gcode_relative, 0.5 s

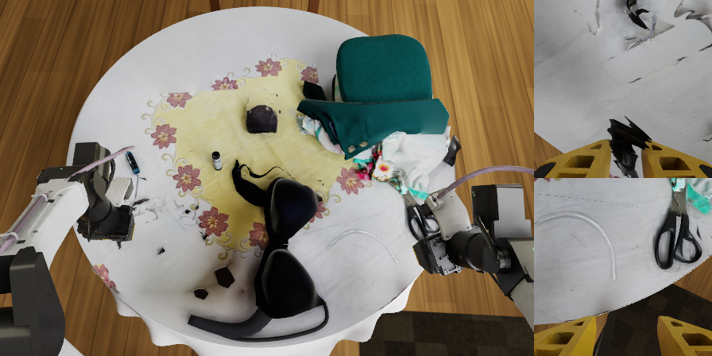R 286 -263 153, 36 18 -92, 43 -90 0, 38. L 313 348 50, 1 0 -100, 0 -100 0, 18. Camera 32 34 904, 45 1 -90, 5 -100 1

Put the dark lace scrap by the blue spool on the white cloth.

T1 G91 G1 X0.0 Y0.0 Z0.0 A0.0 B0.0 C0.0 S38.6
T2 G91 G1 X-29.0 Y-10.7 Z-19.5 A-0.2 B0.3 C-0.1 S15.9
